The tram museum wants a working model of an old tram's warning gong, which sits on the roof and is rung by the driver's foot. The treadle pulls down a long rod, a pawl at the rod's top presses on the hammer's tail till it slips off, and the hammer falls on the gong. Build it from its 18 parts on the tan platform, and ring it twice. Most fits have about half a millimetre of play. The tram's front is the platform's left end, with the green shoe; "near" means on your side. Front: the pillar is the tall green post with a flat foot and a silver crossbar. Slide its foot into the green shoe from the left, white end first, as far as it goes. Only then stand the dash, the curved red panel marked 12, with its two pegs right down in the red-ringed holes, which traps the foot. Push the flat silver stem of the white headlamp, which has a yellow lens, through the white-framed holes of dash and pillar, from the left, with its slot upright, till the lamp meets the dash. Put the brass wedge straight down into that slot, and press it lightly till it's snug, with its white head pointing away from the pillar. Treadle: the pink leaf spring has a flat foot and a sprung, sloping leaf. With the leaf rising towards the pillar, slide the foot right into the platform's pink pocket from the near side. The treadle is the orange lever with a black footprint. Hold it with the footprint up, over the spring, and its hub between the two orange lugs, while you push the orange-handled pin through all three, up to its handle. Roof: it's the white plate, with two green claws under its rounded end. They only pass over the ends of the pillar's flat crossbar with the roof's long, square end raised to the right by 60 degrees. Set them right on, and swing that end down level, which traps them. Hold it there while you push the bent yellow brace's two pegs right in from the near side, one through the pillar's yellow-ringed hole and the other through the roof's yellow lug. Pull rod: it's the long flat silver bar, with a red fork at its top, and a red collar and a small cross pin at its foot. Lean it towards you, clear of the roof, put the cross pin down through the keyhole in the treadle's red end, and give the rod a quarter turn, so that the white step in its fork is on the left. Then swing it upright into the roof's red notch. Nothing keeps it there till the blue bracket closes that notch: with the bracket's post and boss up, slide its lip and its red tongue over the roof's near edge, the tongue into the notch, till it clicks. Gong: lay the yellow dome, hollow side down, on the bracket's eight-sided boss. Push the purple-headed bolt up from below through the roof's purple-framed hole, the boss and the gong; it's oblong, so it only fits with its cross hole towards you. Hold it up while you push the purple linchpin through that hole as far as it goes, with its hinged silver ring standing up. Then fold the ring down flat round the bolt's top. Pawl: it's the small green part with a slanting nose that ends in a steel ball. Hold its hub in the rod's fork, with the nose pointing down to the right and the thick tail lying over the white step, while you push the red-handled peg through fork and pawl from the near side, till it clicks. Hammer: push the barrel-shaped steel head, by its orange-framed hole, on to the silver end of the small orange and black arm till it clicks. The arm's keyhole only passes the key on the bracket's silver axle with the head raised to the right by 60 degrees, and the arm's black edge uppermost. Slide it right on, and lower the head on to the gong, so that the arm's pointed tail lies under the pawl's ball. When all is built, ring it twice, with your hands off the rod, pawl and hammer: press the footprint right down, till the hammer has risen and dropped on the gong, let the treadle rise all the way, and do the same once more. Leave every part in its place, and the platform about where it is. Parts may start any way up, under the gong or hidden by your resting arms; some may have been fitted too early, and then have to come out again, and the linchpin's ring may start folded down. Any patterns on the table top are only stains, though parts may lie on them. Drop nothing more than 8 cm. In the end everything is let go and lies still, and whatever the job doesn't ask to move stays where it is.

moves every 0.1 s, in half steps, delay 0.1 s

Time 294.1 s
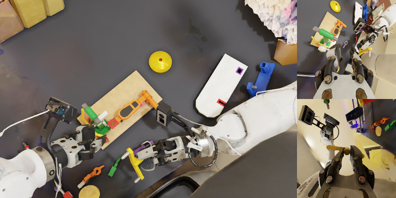C575 R491709263403495475501597474019e612667306 L469700279557567547582456463025e419619181

R479490454519492504490 L452506494495482514500e498506469
R479490454519490504490 L457504498496484512500
R474490445528488506490 L441510496494478518500
R479488454521490506490 L451508496496484515500
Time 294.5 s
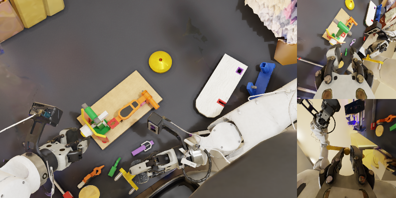C575 R487707252406497467499600492019e607669306 L457702278541575552591465479025e419619176

R479488454521490506490 L455506494495484514500
R472492444528488506490 L439510495493476520500
R478488453521490506490 L454506495495484514500
R478488456521492506490 L456508495495484514500
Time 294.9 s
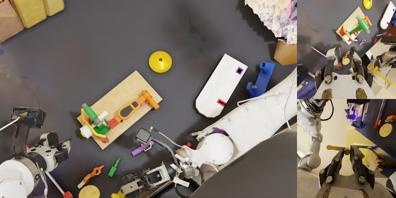C575 R483705243408499460496600507019e600670307 L447703278526580553596474492025e419619173

R472490447528490506490 L435512494494476518500e498508489
R479486454518490506490 L455508494495484514500e500510490
R479488454521490506490 L456508495496484512500
R474492445531488506490 L441510496494478518500
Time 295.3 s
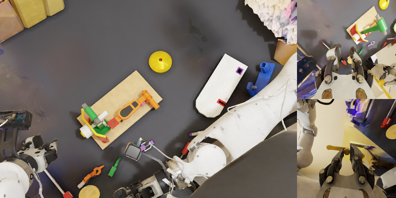C575 R478705234411504455492597524019e593671307 L436706277509584553599485506025e419619172

R480486453521490506490 L454508495495484514500
R479488454521490506490 L454508495495484514500
R472494444528488506490 L436512495493476520500
R478490456519490504490 L452508497495484514500
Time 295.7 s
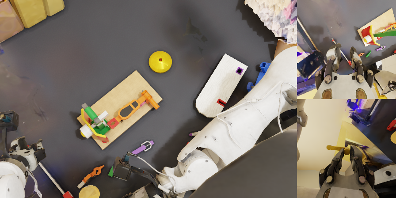C575 R473703223415510449486590541019e583671307 L424708275490587549597498522025e419619173

R478492456521490506490 L486504499498496506500
R471494446531486506490
R482490457519490504490
R482494464519488504490
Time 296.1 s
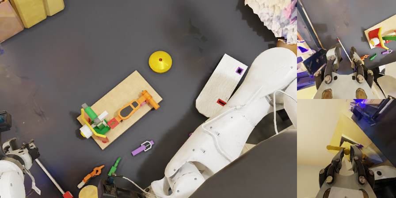C575 R469702214418515445480583553019e571669306 L422708275487587548597501524025e419619174

R476504455529484502490
R472504447533478502490
R473506452532478501490
R475514464531478498490
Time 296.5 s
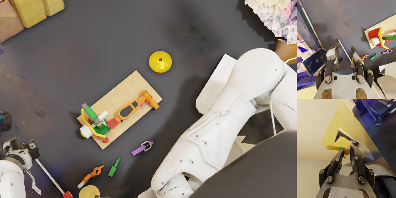C575 R465704204426528439472570566019e560664303 L422708275487587548597501524025e419619174

R476516465530476497490
R476518469531476498490
R476518469531476498490
R476518469530476497490
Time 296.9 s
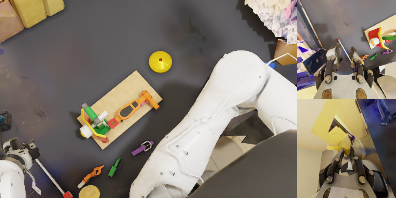C575 R462708197439544434461556573019e547655298 L422708275487587548597501524025e419619174

R477520468530476497490
R480518473530474497490
R484518481530474497490
R491518498530474500490
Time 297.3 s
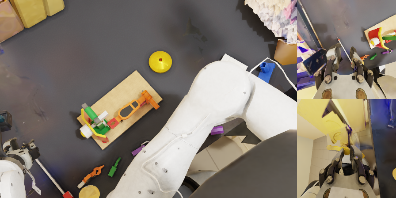C575 R459713191453559434449542575019e537647291 L422708275487587548597501524025e419619174

R500518510527472500490
R510520530527472500490e492482494
R516518542527472500490e502486504
R524514551523474502490
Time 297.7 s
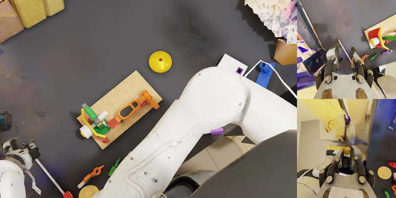C575 R462717195467572438433528569019e533641288 L422708275487587548597501524025e419619174

R529514562523472502490
R519512544514484501490
R516510545514484501490e512494514
R530514553519474502490e514492518
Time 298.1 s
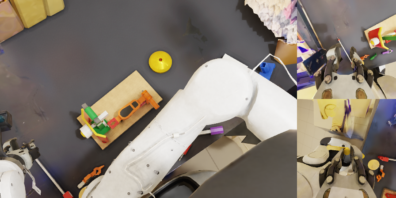C575 R468720205476579443422519559019e535637291 L422708275487587548597501524025e419619174

R517508540512484501490
R520508540514484501490
R530514553522474501490
R519510542514482501490
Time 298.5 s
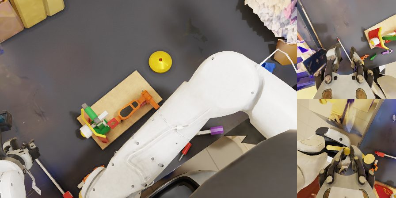C575 R473722214485585450413512547019e537634293 L422708275487587548597501524025e419619174

R519510544514484501490e512498514
R528514556519476502490e515494516
R520508537512484501490
R520508540514482501490
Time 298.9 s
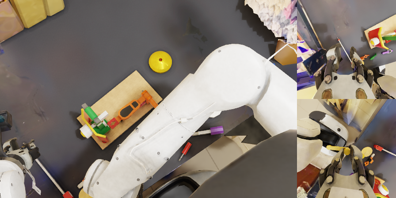C575 R478724223490590457407507537019e539632295 L422708275487587548597501524025e419619174

R532512554519474502490
R520510543514484501490
R520510543514484501490
R529514554519474502490
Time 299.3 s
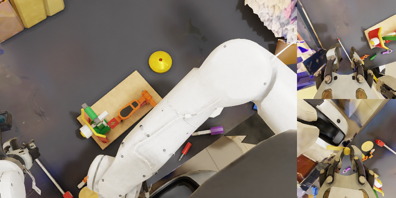C575 R483726232495594466403503523019e540629296 L422708275487587548597501524025e419619174

R522510541514482501490e512498511
R523508540514482501490
R531512548517474500490
R521510538513484500490
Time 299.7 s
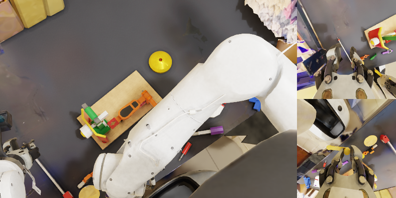C575 R489729242500598478400501505019e542627298 L422708275487587548597501524025e419619174

R520508540514484501490
R529512554519474502490
R523510540513482500490
R523510540513484500490e504476498
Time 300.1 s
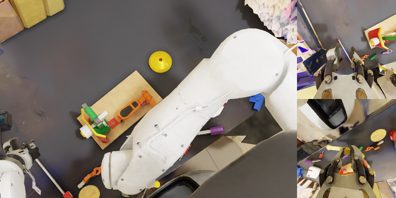C575 R493731250502599488400501492019e544624299 L422708275487587548597501524025e419619174

R530512553519474502490e505468496
R523508542514482501490
R524508541514482501490
R529512554519474502490
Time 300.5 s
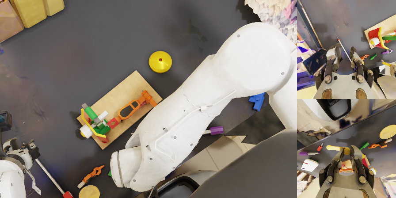C575 R498733259501600499403501477019e545620298 L422708275487587548597501524025e419619174

R527510538513484500490e499474492
R524510538513484500490e494466485
R528512556522472501490
R523510542516482499490
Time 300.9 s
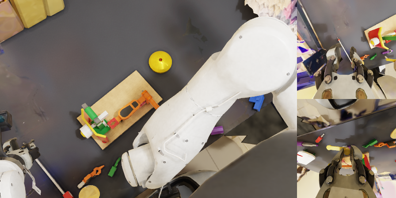C575 R503735269500599512408504462019e545616298 L422708275487587548597501524025e419619174

R527508538513482500490
R529510554519474502490e498472486
R527510538513484500490e492472481
R524508541516482499490
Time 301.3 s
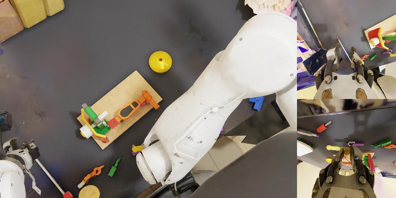C575 R508737277498598521413509451019e546613297 L422708275487587548597501524025e419619174

R529512554519474502490
R526510539513482500490
R524508535513486500490
R520508540514480501490e495494494
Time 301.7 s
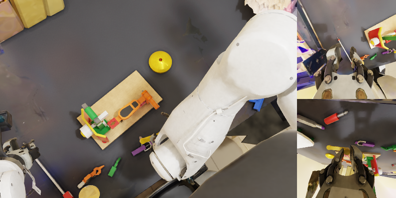C575 R512739286493595531421514440019e545611296 L422708275487587548597501524025e419619174

R526510539514480501490
R515506524508490499490
R512506517506492499490
R508504519507490500490
